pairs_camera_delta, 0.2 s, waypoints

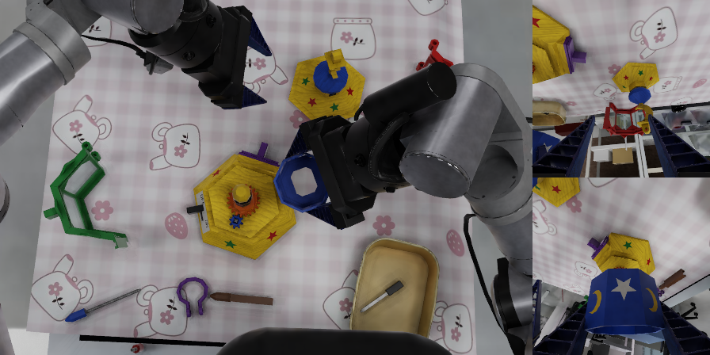R 49 7 819, -41 16 90, 35 94 -1, 74. L -6 -144 862, 48 19 86, 11 -98 16, 69. Camera 968, 0 -21 -98

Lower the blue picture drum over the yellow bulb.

R: position x=-25 y=+2 z=-1 rotation rx=-4.0 ry=-1.3 rz=+3.4 grip=-40 | L: position x=+17 y=-1 z=+13 rotation rx=-0.8 ry=-0.4 rz=-4.5 grip=+1
